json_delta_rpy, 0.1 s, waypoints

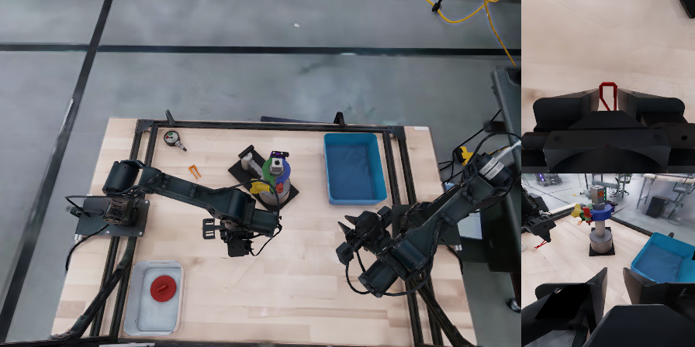R -45 -204 186, 63 53 -57, 65 -76 2, 22. L -61 92 105, 1 1 -100, 10 -99 -1, 19. Camera -297 23 1031, 42 1 -91, 3 -100 1

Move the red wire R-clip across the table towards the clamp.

{"right": {"position": {"x": -0.1, "y": 0.3, "z": 0.3}, "rotation": {"roll": 0.2, "pitch": 0.4, "yaw": -0.2}, "grip": 0.28}, "left": {"position": {"x": -5.8, "y": -11.8, "z": -6.0}, "rotation": {"roll": -0.2, "pitch": 0.0, "yaw": 1.2}, "grip": 0.00}}
